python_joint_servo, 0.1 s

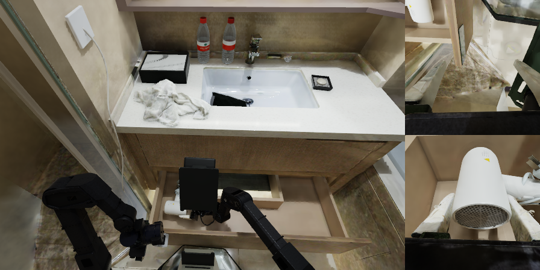R joints 37 161 -82 -62 38 -42, 303 114 121, 9 95 -29, 100 -9 1, 71. L joints -81 81 -25 26 36 11, 94 214 351, 13 0 -99, -99 0 -13, 101. Camera -67 -26 1205, 64 4 -77, 4 -100 -1
right.servo_j([0.647, 2.804, -1.428, -1.080, 0.670, -0.731])
right.gripper.move(0.071)
left.servo_j([-1.412, 1.413, -0.428, 0.460, 0.636, 0.199])
left.gripper.move(0.101)

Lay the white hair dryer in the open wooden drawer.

right.servo_j([0.642, 2.938, -1.580, -1.034, 0.732, -0.745])
right.gripper.move(0.030)
